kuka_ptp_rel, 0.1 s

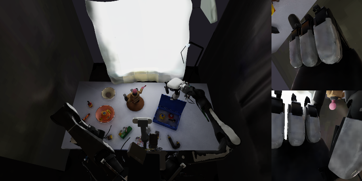R joints 6 -43 63 32 -30 -96, 445 -196 233, -27 50 -82, -88 -47 1, 35, tips 33 105 75, 35 44 80, 22 77 10, 38 76 -3, 52 74 -17. L joints 75 -43 22 51 89 -118, 167 399 78, 50 1 -87, -1 100 0, 67, tips 30 -114 77, 31 -22 80, 21 -71 12, 36 -70 -1, 51 -70 -13. Camera -127 9 1200, 53 3 -85, 4 -100 -2

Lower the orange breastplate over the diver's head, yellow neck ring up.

R: GRIP(41.0)
L: PTP_REL {A1 -0.23, A2 -1.15, A3 1.08, A4 -0.17, A5 0.24, A6 0.17}
L: GRIP(72.9)
